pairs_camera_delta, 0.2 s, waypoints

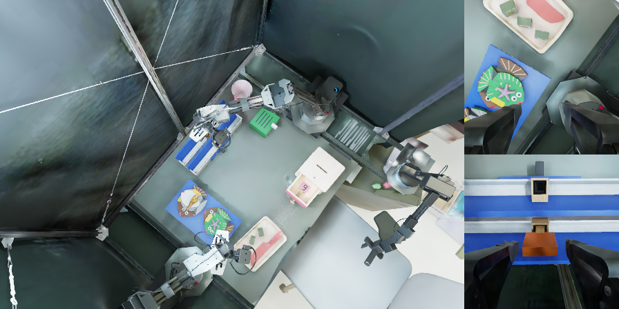R -119 -101 1418, 0 23 97, -62 76 -18, 55. L -51 365 1229, 1 23 97, -13 97 -22, 52. Camera 1511, -1 -22 -97

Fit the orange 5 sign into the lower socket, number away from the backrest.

R: position x=+0 y=+2 z=-2 rotation rx=+0.2 ry=-0.6 rz=+0.5 grip=-2 | L: position x=+0 y=+1 z=+0 rotation rx=-0.1 ry=+0.3 rz=+0.0 grip=+1
